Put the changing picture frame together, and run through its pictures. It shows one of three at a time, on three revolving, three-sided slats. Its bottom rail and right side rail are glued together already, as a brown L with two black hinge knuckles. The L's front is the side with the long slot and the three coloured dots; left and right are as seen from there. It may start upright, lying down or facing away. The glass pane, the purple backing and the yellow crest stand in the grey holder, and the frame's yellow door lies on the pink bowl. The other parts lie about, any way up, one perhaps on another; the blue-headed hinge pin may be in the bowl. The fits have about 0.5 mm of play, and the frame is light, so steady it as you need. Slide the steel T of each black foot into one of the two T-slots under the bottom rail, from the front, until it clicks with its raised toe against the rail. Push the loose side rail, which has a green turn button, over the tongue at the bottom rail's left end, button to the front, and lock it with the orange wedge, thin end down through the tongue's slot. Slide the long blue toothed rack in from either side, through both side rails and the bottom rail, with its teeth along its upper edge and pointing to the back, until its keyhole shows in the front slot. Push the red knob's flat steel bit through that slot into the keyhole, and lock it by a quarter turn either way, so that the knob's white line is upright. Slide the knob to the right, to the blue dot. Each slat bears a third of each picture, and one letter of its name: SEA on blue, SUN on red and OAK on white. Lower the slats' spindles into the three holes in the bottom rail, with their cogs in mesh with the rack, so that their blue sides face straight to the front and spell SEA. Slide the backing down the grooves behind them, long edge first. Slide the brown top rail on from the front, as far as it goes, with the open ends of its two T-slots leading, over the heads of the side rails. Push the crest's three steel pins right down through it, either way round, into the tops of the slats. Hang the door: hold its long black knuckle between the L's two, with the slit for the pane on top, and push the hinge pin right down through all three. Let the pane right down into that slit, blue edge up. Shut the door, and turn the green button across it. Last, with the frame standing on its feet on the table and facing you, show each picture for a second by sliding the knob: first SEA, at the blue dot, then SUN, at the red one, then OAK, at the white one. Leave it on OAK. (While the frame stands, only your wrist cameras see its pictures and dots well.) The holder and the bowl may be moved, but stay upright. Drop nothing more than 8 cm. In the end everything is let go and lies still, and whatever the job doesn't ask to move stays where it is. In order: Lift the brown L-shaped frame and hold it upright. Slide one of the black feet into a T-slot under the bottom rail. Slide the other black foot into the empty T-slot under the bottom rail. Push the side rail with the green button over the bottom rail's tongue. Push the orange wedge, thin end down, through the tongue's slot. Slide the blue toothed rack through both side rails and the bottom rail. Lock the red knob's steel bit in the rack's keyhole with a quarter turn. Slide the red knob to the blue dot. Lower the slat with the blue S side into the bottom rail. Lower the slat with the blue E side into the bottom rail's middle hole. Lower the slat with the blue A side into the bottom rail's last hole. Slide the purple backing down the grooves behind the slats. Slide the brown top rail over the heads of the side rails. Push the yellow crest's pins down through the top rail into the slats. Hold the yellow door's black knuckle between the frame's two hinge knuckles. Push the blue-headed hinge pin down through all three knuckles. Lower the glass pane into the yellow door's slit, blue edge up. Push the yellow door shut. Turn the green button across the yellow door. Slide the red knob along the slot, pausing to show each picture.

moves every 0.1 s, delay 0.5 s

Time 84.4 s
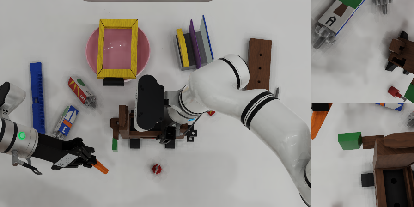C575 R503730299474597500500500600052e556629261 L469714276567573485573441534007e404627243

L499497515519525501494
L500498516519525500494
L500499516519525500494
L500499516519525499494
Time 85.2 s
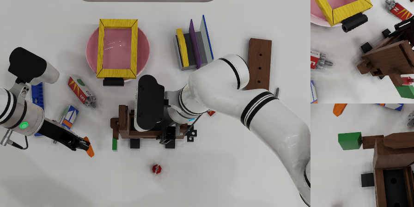C575 R503730299474597500500500600052e556629261 L465712285548587487568453444007e406621250

L501500515518525499494
L502500515519525499494
L519510514512516498494
L534519511505509497494
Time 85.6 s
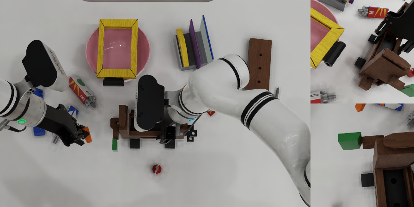C575 R503730299474597500500500600052e556629261 L465711291545589494540473412007e407621251

L534518507501505497494
L524513504499500498494
L511507502
L505502500
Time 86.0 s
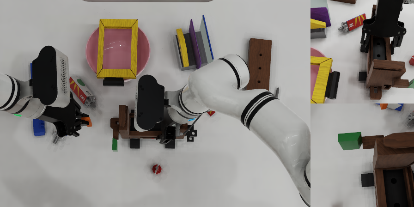C575 R503730299474597500500500600052e556629261 L466712298546589501506498400007e408622251

hold
hold
hold
L504502500
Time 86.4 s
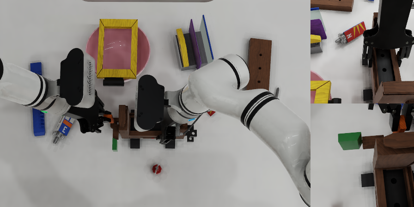C575 R503730299474597500500500600052e556629261 L477718300549587500500500400007e417626255

L506504500
L507505500501501500494
L506504500
L505503500
L503502500
hold
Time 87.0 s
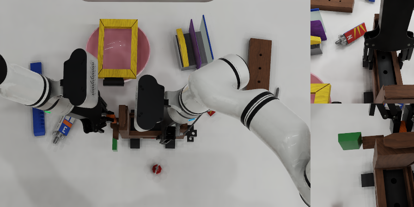C575 R503730299474597500500500600052e556629261 L478718300549587500501500400007e418626255

hold
hold
hold
hold
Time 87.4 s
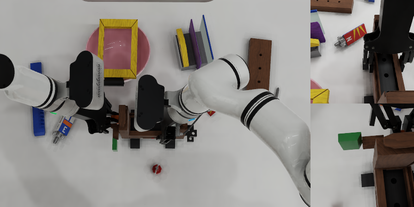C575 R503730299474597500500500600052e556629261 L480720300549587501500501400007e419627255

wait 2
L500500499
L500500499500500501494
L500502499
L500503500
L500504500
L501504500
L500504500
L501504500
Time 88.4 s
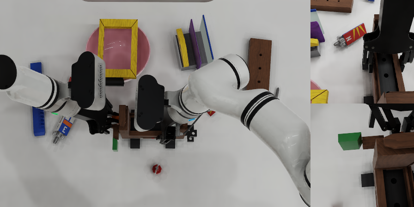C575 R503730299474597500500500600052e556629261 L480720300548588501500501400007e420627255

L501502499
hold
hold
hold
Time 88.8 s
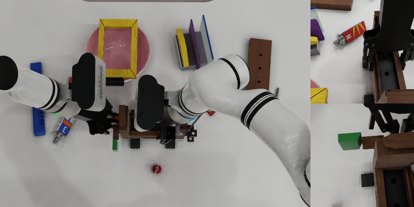C575 R503730299474597500500500600052e556629261 L480722300548588501500501400007e421628255

hold
L500504500
L500507500
L500507500
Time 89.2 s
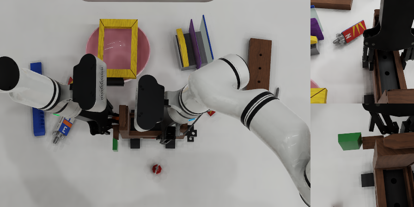C575 R503730299474597500500500600052e556629261 L480723300548588501499501400007e421628255

L501507500
L501507500
L500505500
L500504500
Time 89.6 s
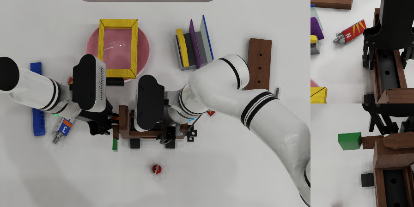C575 R503730299474597500500500600052e556629261 L480723300548588501500501400007e422629255

L500505499
L500504499
L500502500
hold
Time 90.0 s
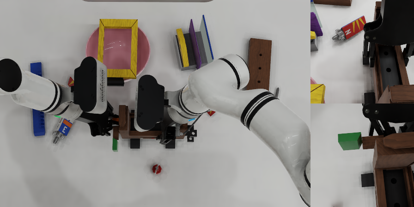C575 R503730299474597500500500600052e556629261 L480726300548588501500501400007e424630255

hold
hold
hold
L499501499500501501514
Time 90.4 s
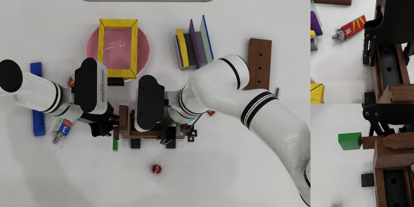C575 R504730299474597500500500600052e556629261 L480727300549587501500501400007e425630255

L499501499500500500508
L500500500500500500505
hold
hold
hold
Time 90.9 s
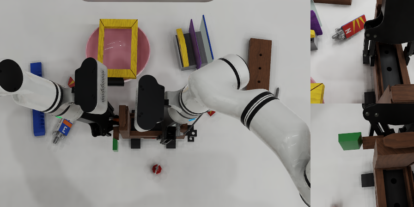C575 R504730299474597500500500600052e556629261 L480727300548588501500501400008e425630255

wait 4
L495491500
L489481500
L485479500
L486481499
L492489498
L496497499
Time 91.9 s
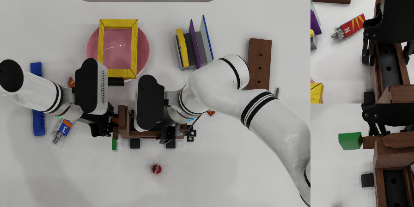C575 R503730299474597500500500600052e556629261 L480727300548588501500501400015e424630255

hold
L498501499
hold
hold
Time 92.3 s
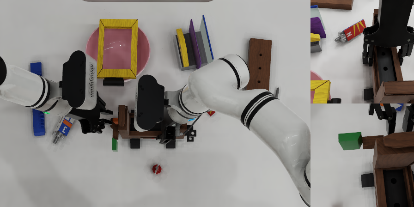C575 R503730299474597500500500600052e556629261 L476719300548588501500501400015e418627255

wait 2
R500500500500500500514 L494500500501505502527
R500500500500500500511 L488499501502511503527
R500500500500500500510 L480497503505518506518
L475496504506523507500
L470496504507527508500
L468497504507527509500
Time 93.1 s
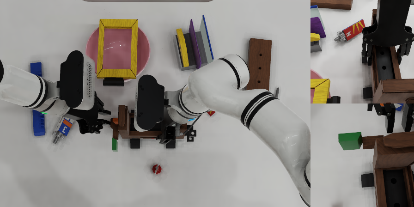C575 R503730299474597500500500600052e556629261 L475719300548588500498501400019e417626255

R503490500 L468497504507528510500
R506479500 L468496504507528509500
R509477501 L468496504508528509500
R508479500 L467496504508528509500
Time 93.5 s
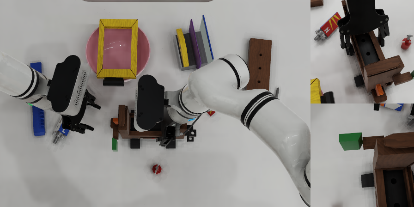C575 R503730299474597500500500600061e556629261 L466718300540592494468508406041e420622258

R505488500 L469496504508529509500
R503497500e504494503 L468497504507528509500
R502501500e502495502 L470497503507527508500
R502500501 L472497503507525508500
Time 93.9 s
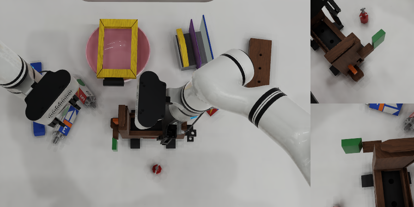C575 R504724299474596500500500600061e560628262 L453717302524597491432511428041e422618262

L479498502505519506500
L486499501503513504500
L494499501502506502500
hold
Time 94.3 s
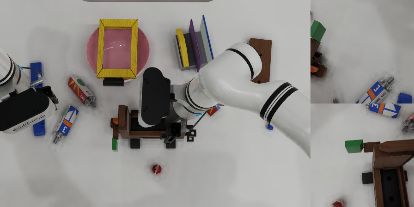C575 R505720298474597500500500600061e564625263 L440716303509599495407507463041e418615261

hold
hold
hold
L500511496
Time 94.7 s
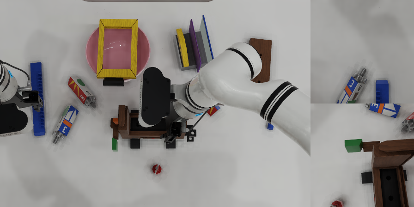C575 R506720299474597500499499600061e564625264 L432715304501600500401501487041e413612259

L501522493
L503532488
L503532489
L502528489
L502518493
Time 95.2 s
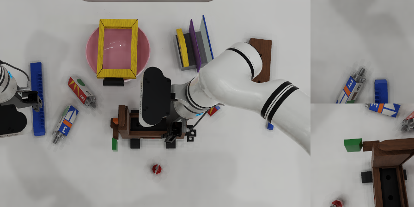C575 R506720299474597500500500600061e564625264 L432715304500600501401501487041e413613259

L502515495
L501515497
L501514497
L501511498
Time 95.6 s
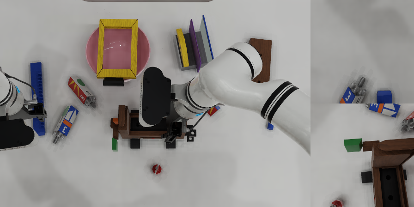C575 R506720299474597500500500600061e564625264 L432726300500600501401501487041e414619257

L501509498
L501508498
L501508499
L501508500
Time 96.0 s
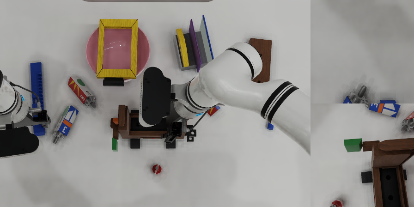C575 R506720299474597500500500600061e564625264 L433733299500600501401501487041e416622256

L502507500
L502504500500500499488
L503502501500500499488
L502501501500500500462
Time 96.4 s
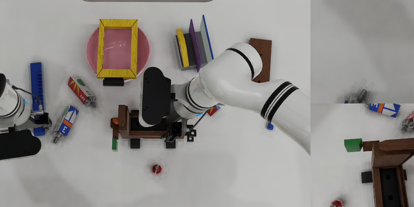C575 R506720299474597500500500600061e564625264 L433736298500600501401501487041e417624256

L502501500500500500468
L502500500500500500475
L502500500500500500475
L502500500500501500475
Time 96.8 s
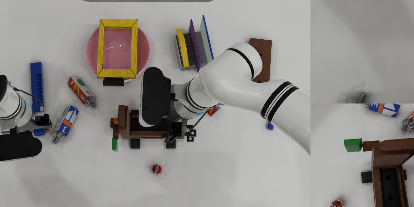C575 R506720299474597500500500600061e564625264 L432738298501600501401501487035e419626256

hold
hold
hold
hold
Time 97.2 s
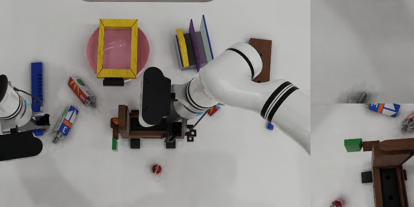C575 R506720299474597500500500600061e564625264 L433739298501600501401501487026e419626256

R500494496504496502461 L500491500
R501488492509493503461 L500481500
R503479484516487505473 L497471501
R502471478520482506492 L497467500
R502468475523479507500 L509463495500507496490
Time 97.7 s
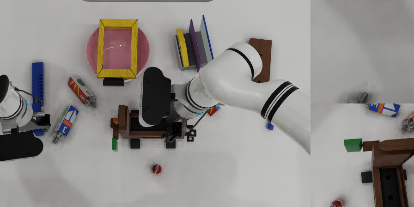C575 R506720299474597500500500600061e566625263 L433739298501600501401501487026e419626256

R501466477524478508500 L521461489499514491490
R501469484524479508500 L529467482498520487490
R500470492524481508500 L533473479497524485490
R499474503524482508500 L536475478497525484490
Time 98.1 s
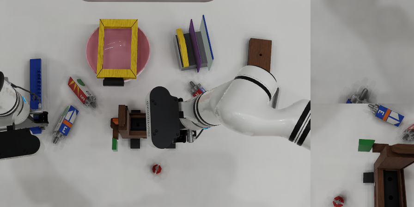C575 R507714295469594513488483598023e579625260 L433730298501600500401501487026e414621256

R498476511525482509500 L536475479497524485490
R499480521524484509500 L536475478497524485490
R499484526522486509500 L537474479497524485490
R500489524516490506500 L536476481497522485490
